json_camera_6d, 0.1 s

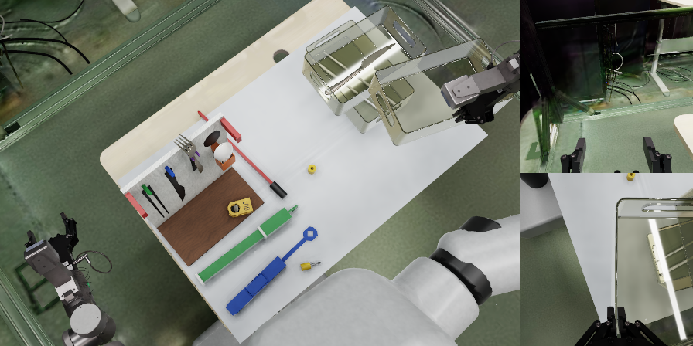R 414 -117 1049, -26 38 89, -34 -90 28, 3. L -463 119 1103, -51 -69 51, 85 -49 19, 70. Camera 1206, 0 -31 -95
{"right": {"position": [0.414, -0.117, 1.049], "rotation": [-0.905, 0.227, -0.361, -0.338, -0.897, 0.284], "gripper": 0.003}, "left": {"position": [-0.463, 0.119, 1.103], "rotation": [-0.121, -0.524, -0.843, 0.850, -0.493, 0.185], "gripper": 0.070}}

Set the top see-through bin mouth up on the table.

{"right": {"position": [0.442, -0.104, 1.056], "rotation": [-0.850, 0.353, -0.391, -0.474, -0.837, 0.274], "gripper": 0.000}, "left": {"position": [-0.463, 0.119, 1.103], "rotation": [-0.121, -0.524, -0.843, 0.850, -0.493, 0.185], "gripper": 0.070}}
